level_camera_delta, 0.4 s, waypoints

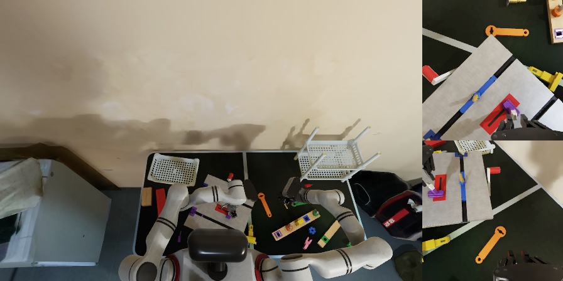R 355 1176 357, -32 90 30, 53 -10 84, 18. L 94 1183 279, 0 100 0, 35 0 -94, 19. Camera 1329, 0 87 50, 100 0 0

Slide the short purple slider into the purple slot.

R500500500500500500501 L500525500500500500501
